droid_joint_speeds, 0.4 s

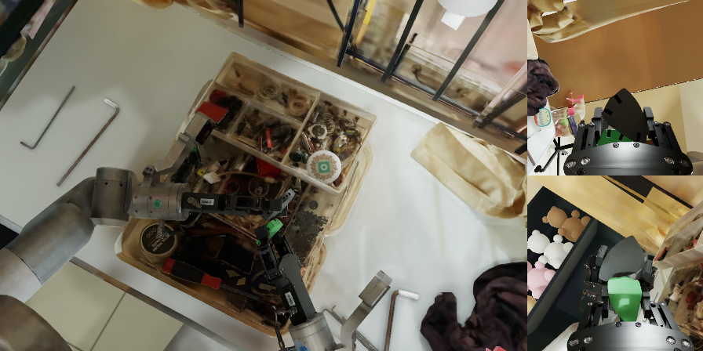R joints 17 27 -81 -93 90 -24 21, 301 145 270, 49 85 17, 48 -10 -87, 35. L joints 24 35 -1 -96 -89 48 -47, 335 161 290, 50 -85 16, -19 7 98, 47. Camera 157 48 1135, 24 17 -96, 60 -80 0

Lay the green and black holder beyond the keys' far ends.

[-0.01, 0.18, 0.00, -0.13, 0.06, 0.07, -0.04, 0.25, 0.10, 0.14, -0.12, 0.03, 0.07, -0.02, -0.09, 0.96]
